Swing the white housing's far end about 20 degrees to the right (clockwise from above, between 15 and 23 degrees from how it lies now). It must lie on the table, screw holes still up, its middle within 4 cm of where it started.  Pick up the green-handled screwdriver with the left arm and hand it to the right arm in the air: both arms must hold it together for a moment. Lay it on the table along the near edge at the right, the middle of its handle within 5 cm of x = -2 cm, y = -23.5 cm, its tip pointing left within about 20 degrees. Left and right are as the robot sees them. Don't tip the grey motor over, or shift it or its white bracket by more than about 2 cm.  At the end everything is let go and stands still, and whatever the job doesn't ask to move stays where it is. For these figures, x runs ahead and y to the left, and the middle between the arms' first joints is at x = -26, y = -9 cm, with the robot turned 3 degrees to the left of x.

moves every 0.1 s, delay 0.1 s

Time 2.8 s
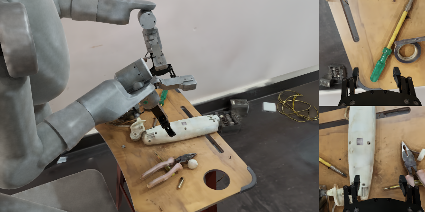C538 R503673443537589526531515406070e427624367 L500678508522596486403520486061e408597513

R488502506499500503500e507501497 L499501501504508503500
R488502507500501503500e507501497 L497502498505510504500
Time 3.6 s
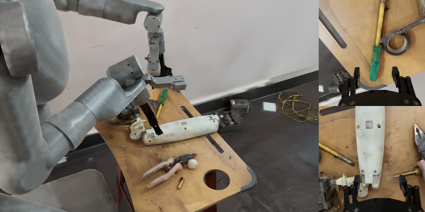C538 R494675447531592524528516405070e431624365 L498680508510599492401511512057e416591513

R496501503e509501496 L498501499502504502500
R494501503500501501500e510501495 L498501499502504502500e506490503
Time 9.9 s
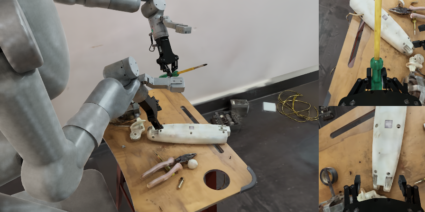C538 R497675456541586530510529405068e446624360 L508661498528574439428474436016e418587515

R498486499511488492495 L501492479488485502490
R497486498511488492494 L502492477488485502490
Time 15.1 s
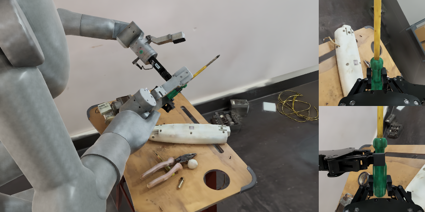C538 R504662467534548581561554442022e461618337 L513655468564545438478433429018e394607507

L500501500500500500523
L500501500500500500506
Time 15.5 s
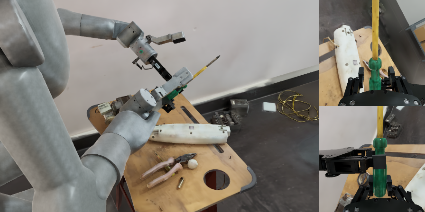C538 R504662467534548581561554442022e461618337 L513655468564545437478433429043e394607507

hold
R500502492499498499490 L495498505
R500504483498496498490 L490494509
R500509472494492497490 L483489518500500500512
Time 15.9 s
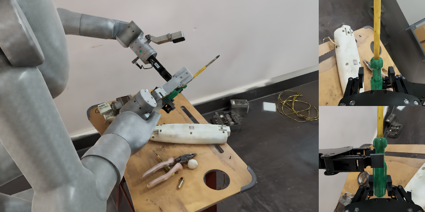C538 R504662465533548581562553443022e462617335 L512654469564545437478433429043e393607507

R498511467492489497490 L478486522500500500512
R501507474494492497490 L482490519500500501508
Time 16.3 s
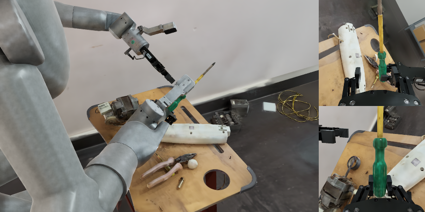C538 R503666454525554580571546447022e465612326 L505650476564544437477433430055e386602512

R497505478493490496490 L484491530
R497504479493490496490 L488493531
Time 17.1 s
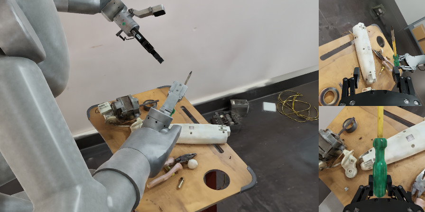C538 R498671436508567573589528465022e472602315 L496644501564544437477433430059e382593519

R493506472491486495490 L495498517
R495508467489485494490 L497499512e501501499
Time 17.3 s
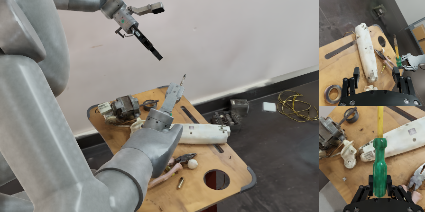C538 R496672431503571570593524471022e473599313 L495643504564544437477433430059e382592520

R494507468490485495490 L499500505e500503498
R494506468490485495490
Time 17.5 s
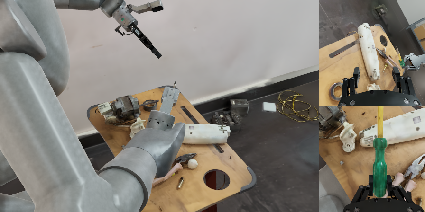C538 R495674425499576565596518481022e475595311 L495643507564545437477433429059e382592520

R494507468490485494490
R495506468490485494490
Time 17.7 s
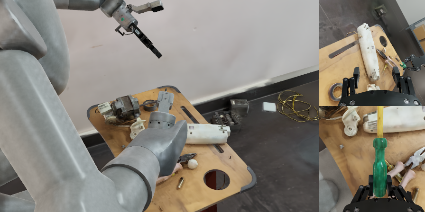C538 R493676418495581559599513491022e477591309 L495643506564545437477433429059e382592519

R494507468490485495490
R494507468490485494490
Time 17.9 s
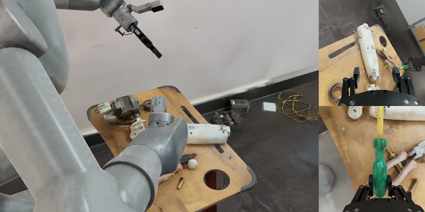C538 R491678411492585552600509501022e478588308 L495643506564545437477433429059e382592519

R494507468490485494490
R494506469490486495490
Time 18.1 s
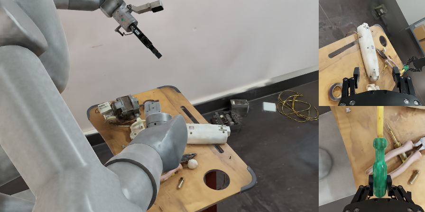C538 R490680405490589544599505512022e479585307 L495643506564545437477433429059e382592519

R495505473491488496490
R496503481494491497490
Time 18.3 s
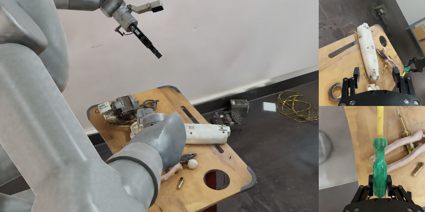C538 R488681399489592537598503522022e480583306 L495643506564545437477433429059e382592519

R498503485495493497490
R498503486496494497490
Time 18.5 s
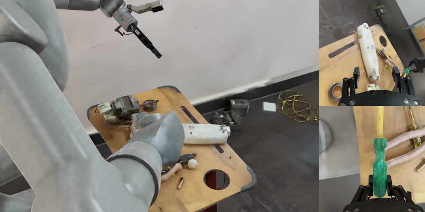C538 R487682395489594532596502528022e480582305 L495643506564545437477433429059e382592519

R498502487496495498490
R498501489497495498490
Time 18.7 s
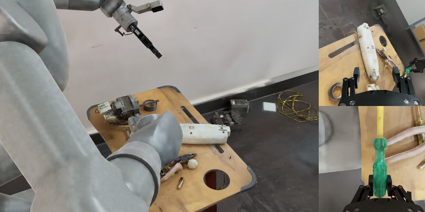C538 R486683392489595529595501532022e481581305 L495643506564545437477433429059e382592519

R499501492497496498490
R499501494
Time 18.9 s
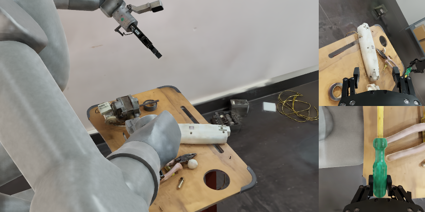C538 R486683390490596527594500535022e481580305 L495643506564545437477433429059e382592519

R500500495498498499490
R500501494498497499490
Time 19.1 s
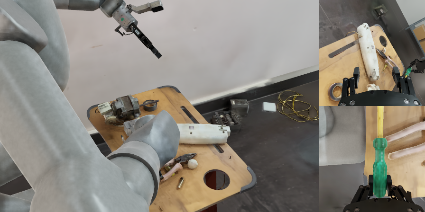C538 R485683389490596525593500537022e481580305 L495643506564545437477433429059e382592519

R500501493498497499490
R500501494498498499490
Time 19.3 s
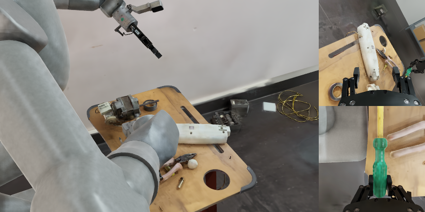C538 R485684388490597524592500539022e481580305 L495643506564545437477433429059e382592519

R500500497
hold
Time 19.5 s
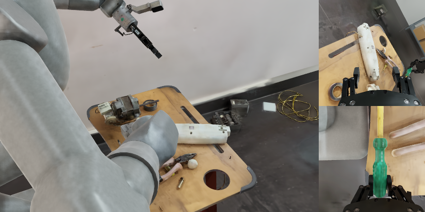C538 R485684387490597522592500540022e481580305 L495643506564545437477433429059e382592519

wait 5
R500508500
R500515500
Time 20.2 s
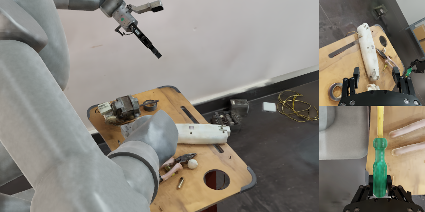C538 R485684387490597522592500540022e481580305 L495643506564545437477433429059e382592519

R499520501
R499519501
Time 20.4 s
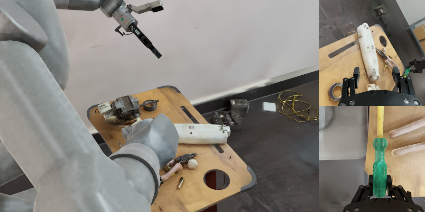C538 R486687387490597522592500540022e481581306 L495643506564545437477433429059e382592519

R498516501499500500490
R498513500
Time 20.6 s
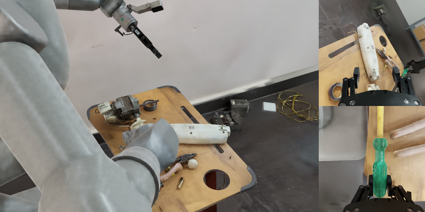C538 R486691387491597522592500540022e481583307 L495643506564545437477433429059e382592519

R498510500
R499509500
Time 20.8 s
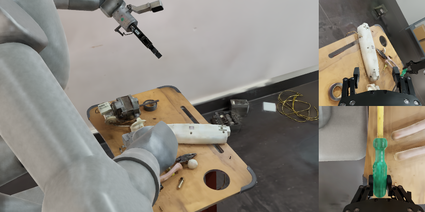C538 R486693387491597521592500540022e481584308 L495643506564545437477433429059e382592519

R499508501
R499508500
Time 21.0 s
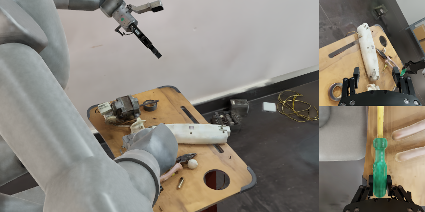C538 R486694387491597521592500540022e481585309 L495643506564545437477433429059e382592519

R499509500
R499508500
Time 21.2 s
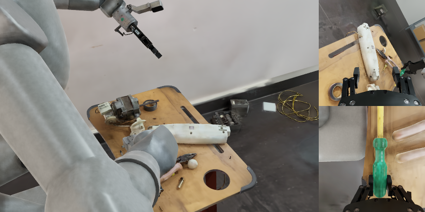C538 R486696387491597521592500540022e481586309 L495643506564545437477433429059e382592519

R498505500
R499502500
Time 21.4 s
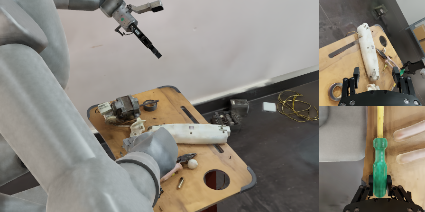C538 R486697387491597521592500540022e481586309 L495643506564545437477433429059e382592519

hold
hold
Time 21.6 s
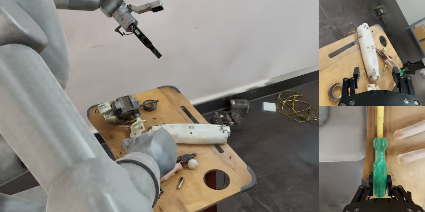C538 R486697387491597521592500540022e481586309 L495643506564545437477433429059e382592519

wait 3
R499500500500500500514
R500500500500500500511
R500500500500500500510
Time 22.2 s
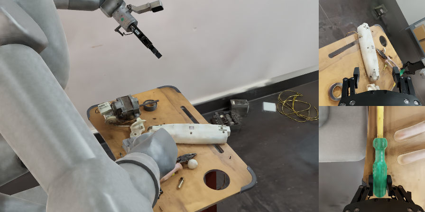C538 R485697387490597521592500540027e481586310 L495643506564545437477433429059e382592519

hold
hold
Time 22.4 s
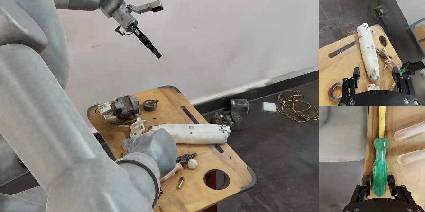C538 R485697387490597521592500540032e481586310 L495643506564545437477433429059e382592519

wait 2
R500494499
R501487497
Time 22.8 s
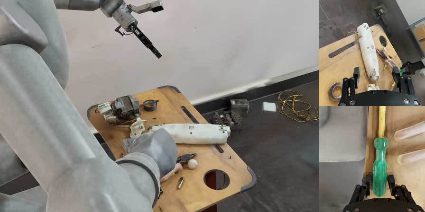C538 R485697387490597521592500540032e481586309 L495643506564545437477433429059e382592519

R504474494500501499506
R506465493500501499506
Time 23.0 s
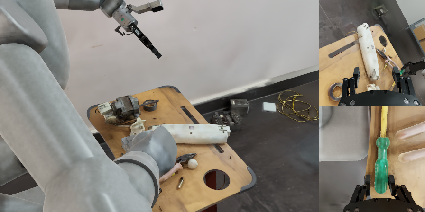C538 R485694386490597521591501540033e481584308 L495643506564545437477433429059e382592519

R507462492500500500508
R508461492500500499505
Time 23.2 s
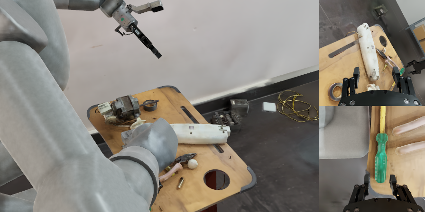C538 R485687385490597521592501540038e481580305 L495643506564545437477433429059e382592519

R507470494500500499505
R505479496
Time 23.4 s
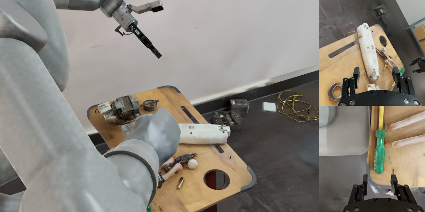C538 R486680383490597521591501540041e480576302 L495643506564545437477433429059e382592519

R503489498
R503496499
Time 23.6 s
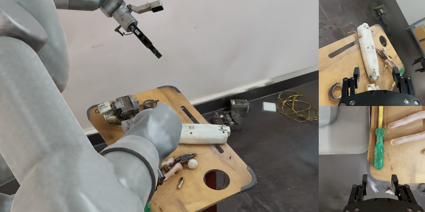C538 R487676382490597521591501541043e480574301 L495643506564545437477433429059e382592519

hold
hold
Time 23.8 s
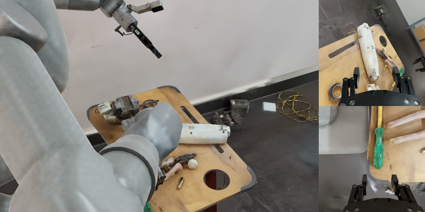C538 R487676382490597521591500541043e479573300 L495643506564545437477433429059e382592519

hold
hold
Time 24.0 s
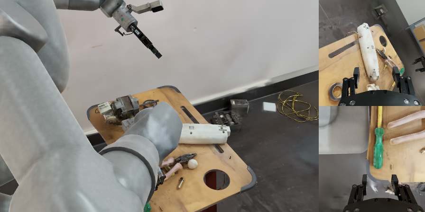C538 R487676382490597521591500541043e480573300 L495643506564545437477433429059e382592519

hold
hold
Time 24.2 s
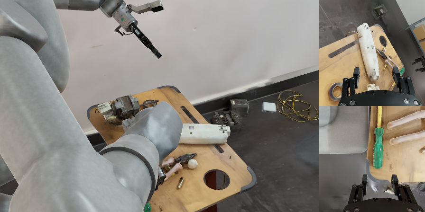C538 R487676382490597521591500541043e480573300 L495643506564545437477433429059e382592519

hold
hold
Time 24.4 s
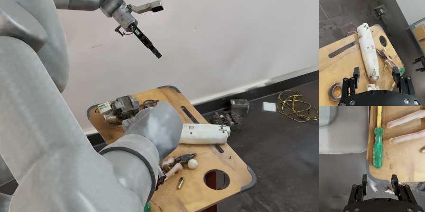C538 R487676382490597521591500540043e480573300 L495643506564545437477433429059e382592519

hold
hold
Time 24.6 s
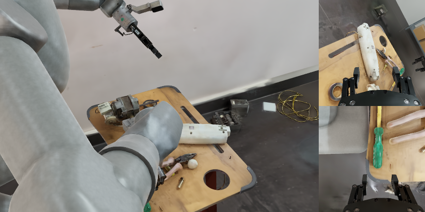C538 R487676382490597521591500540043e480573300 L495643506564545437477433429059e382592519

hold
hold
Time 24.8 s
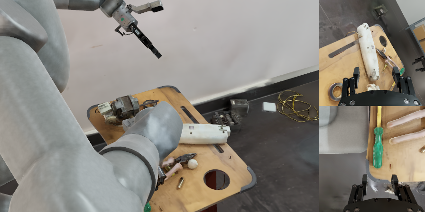C538 R487676382490597521591500540043e480573300 L495643506564545437477433429059e382592519

done
